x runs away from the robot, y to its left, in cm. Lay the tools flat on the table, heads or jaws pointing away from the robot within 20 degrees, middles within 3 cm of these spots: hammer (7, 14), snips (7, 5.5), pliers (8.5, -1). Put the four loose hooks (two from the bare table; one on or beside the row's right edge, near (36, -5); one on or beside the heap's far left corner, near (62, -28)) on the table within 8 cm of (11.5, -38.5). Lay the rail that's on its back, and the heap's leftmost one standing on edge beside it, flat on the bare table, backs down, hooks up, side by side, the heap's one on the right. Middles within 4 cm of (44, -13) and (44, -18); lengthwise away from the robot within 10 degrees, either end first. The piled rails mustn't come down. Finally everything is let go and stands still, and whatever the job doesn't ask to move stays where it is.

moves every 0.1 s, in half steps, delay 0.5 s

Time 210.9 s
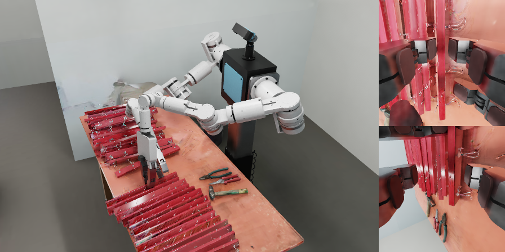C534 R464804584540555426477584550101e475745727 L446812572502594467452530582032e520706577

L500500500500500500500
L500500500
L502502507
L501496504
L499482508
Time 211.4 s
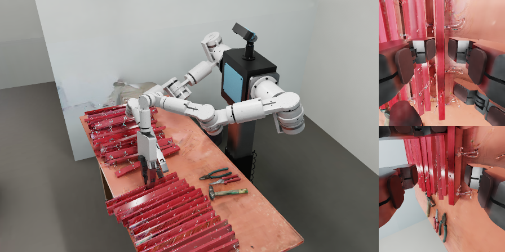C534 R464804584540555426477584550101e475745727 L446812572501594467452530583032e520706577

L498484506
L497494501
hold
hold
hold
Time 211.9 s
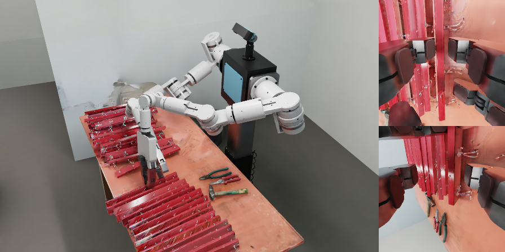C534 R464804584540555426477584550101e475745727 L446811573501594467452530583032e520707577

hold
L500500500501498498506
hold
hold
hold
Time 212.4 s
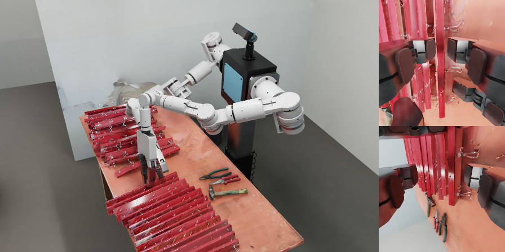C534 R464804584540555426477584550101e475745727 L446810573501594467452530583029e520705577

L500500500500500500507
hold
hold
L500500500500500500508
hold
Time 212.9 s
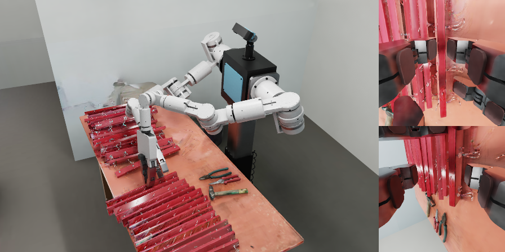C534 R464804584540555426477584550101e475745727 L446810573502594467452529583031e520705577

hold
L500500500500500500507
hold
hold
L500500500500500500507
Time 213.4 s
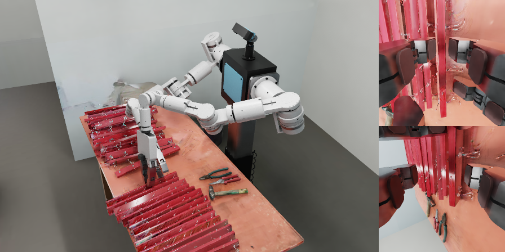C534 R464804584540555426477584550101e475745727 L446810573502594467452529583029e520705577

hold
hold
L500500500500500500505
hold
hold
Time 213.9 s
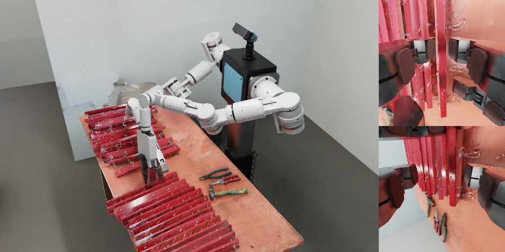C534 R464804584540555426477584550101e475745727 L446810573502594467452530583034e520705577

hold
L500500500500500500506
hold
hold
L500500500500500500506
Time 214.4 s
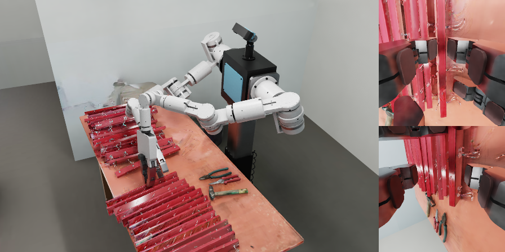C534 R464804584540555426477584550101e475745727 L446810573502594467452530583028e520705577

hold
hold
L500500500500500500507
hold
hold
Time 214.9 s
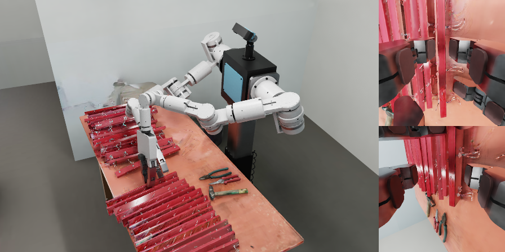C534 R464804584540555426477584550101e475745727 L446810573502594467452530583031e520705577

L500500500500500500508
hold
hold
L498500499500500500508
hold
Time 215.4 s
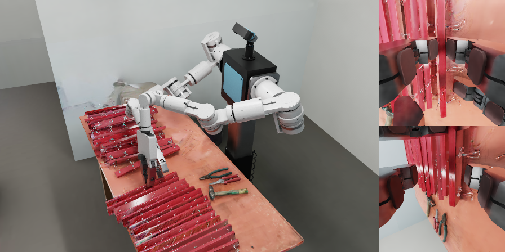C534 R464804584540555426477584550101e475745727 L446810573502594467452530583030e520705577

hold
L500500500500500500508
hold
hold
L500500500500500500508
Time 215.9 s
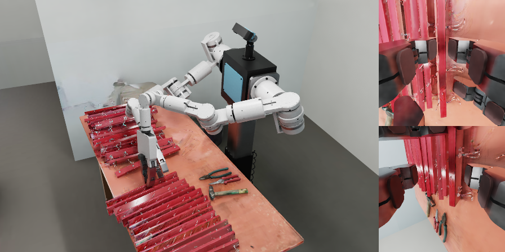C534 R464804584540555426477584550101e475745727 L446810573502594467452529583028e520705577

hold
hold
L500500500500500500509
hold
hold
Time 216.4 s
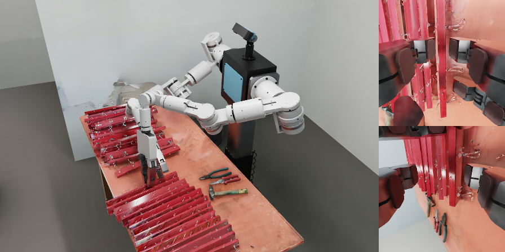C534 R464804584540555426477584550101e475745727 L446810573502594467452529583033e520705577

L500500500500500500507
hold
hold
L500500500500500500506
hold
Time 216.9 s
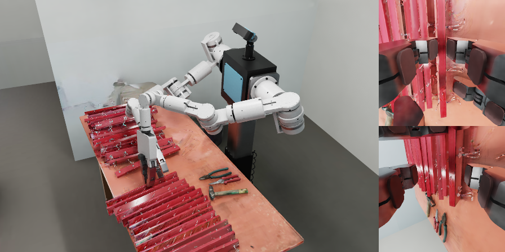C534 R464804584540555426477584550101e475745727 L446810573502594467452529583030e520705577

hold
L500500500500500500506
hold
hold
L500500500500500500505
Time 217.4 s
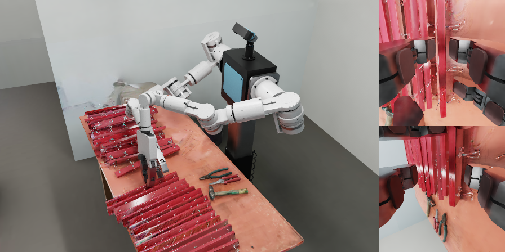C534 R464804584540555426477584550101e475745727 L446810573502594467452529583030e520705577

hold
hold
hold
hold
hold
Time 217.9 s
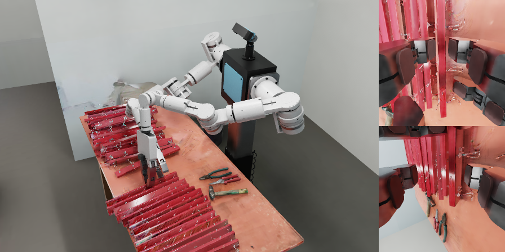C534 R464804584540555426477584550101e475745727 L446810573501594467452529583034e520705577

L500500500500500500505
hold
hold
hold
hold
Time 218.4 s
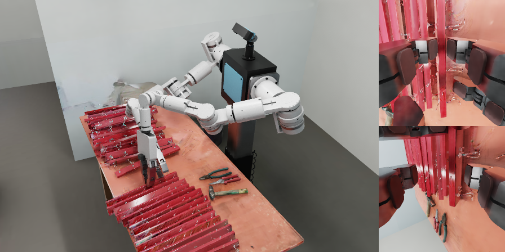C534 R464804584540555426477584550101e475745727 L446810573501594467452529583030e520705577

hold
hold
hold
hold
hold
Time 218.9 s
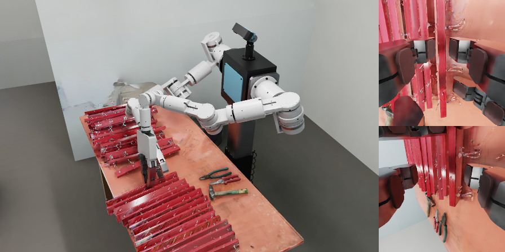C534 R464804584540555426477584550101e475745727 L446810573501594467452529583031e520705577

hold
hold
hold
hold
hold
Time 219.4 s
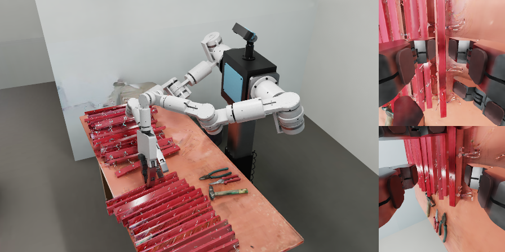C534 R464804584540555426477584550101e475745727 L446810573501594467452529583034e520705577

L500500500500500500505
hold
hold
hold
hold
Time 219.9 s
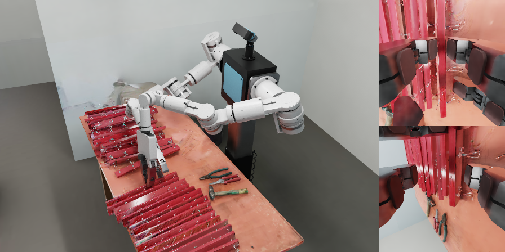C534 R464804584540555426477584550101e475745727 L446810573501594467452529583030e520705577

hold
hold
L500500500500500500505
hold
hold
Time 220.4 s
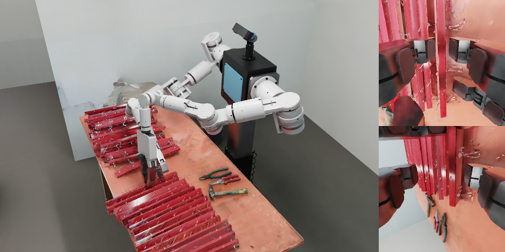C534 R464804584540555426477584550101e475745727 L446810573501594467452529583031e520705577

L500500500500500500505
hold
hold
L500500500500500500507
hold
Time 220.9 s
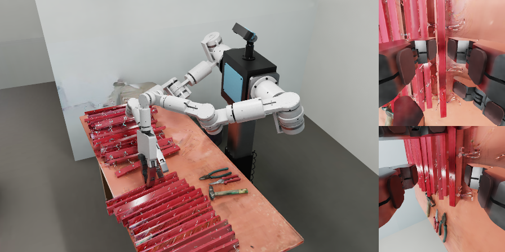C534 R464804584540555426477584550101e475745727 L446810573501594467452529583032e520705577

hold
L500500500500500500509
hold
hold
L500500500500500500507
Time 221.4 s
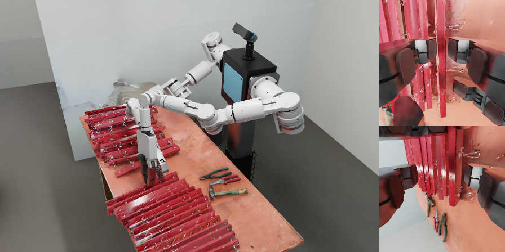C534 R464804584540555426477584550101e475745727 L446810573501594467452529583027e520705577

hold
hold
L500500500500500500506
hold
hold
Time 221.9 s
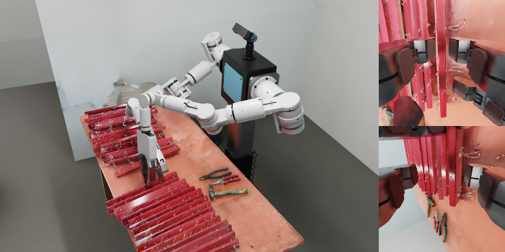C534 R464804584540555426477584550101e475745727 L446810573501594467452529583034e520705577

hold
L500500500500500500505
hold
hold
L500500500500500500508
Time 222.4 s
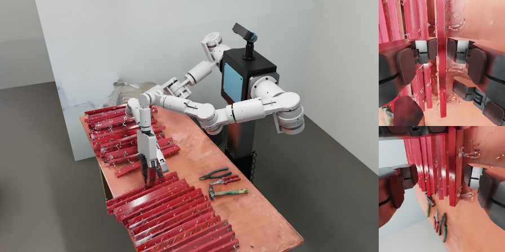C534 R464804584540555426477584550101e475745727 L446810573501594467452529583029e520705577

hold
hold
L500500500500500500508
hold
hold
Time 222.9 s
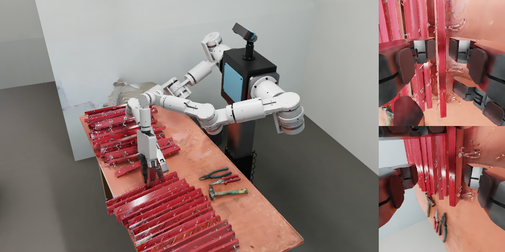C534 R464804584540555426477584550101e475745727 L446810573501594467452529583033e520705577

L500500500500500500507
hold
hold
hold
hold
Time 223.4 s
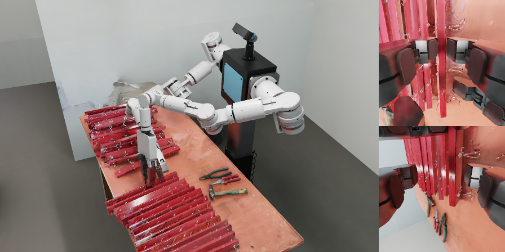C534 R464804584540555426477584550101e475745727 L446810573501594467452529583029e520705577

hold
L500500500500500500505
hold
hold
hold
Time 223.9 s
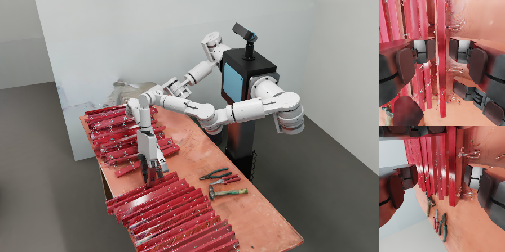C534 R464804584540555426477584550101e475745727 L446810573501594467452529583030e520705577

hold
hold
hold
hold
hold
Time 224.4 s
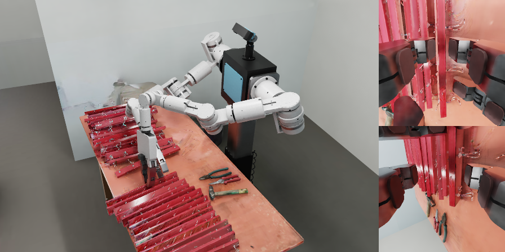C534 R464804584540555426477584550101e475745727 L446810573501594467452529583034e520705577

hold
hold
hold
hold
hold
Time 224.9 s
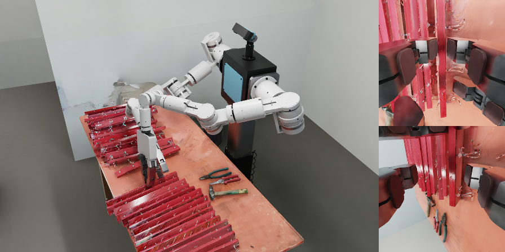C534 R464804584540555426477584550101e475745727 L446810573501594467452529583030e520705577

hold
L500500500500500500505
hold
hold
L500500500500500500505
